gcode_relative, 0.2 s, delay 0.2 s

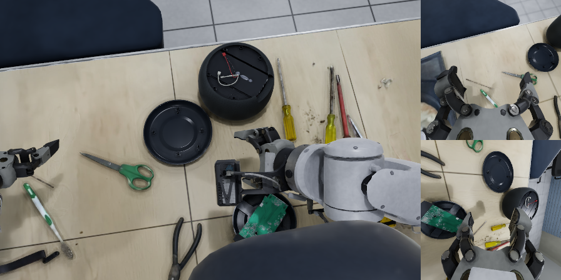R 375 -45 135, 43 47 -77, 89 -5 46, 82. L 455 346 165, 76 -22 -61, -26 -96 2, 121. Camera 176 47 856, 31 -4 -95, -14 -99 0

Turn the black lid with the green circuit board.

T1 G91 G1 X-20.2 Y8.8 Z-12.9 A-4.9 B2.2 C4.8 S81.7
